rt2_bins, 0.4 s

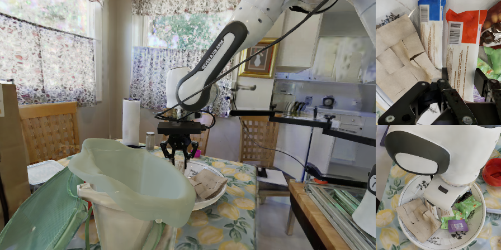R 538 -197 109, -9 -1 -100, 99 12 -9, 40. Camera 419 466 408, 15 -97 -21, -98 -17 8

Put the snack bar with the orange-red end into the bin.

0 116 151 185 128 125 139 253
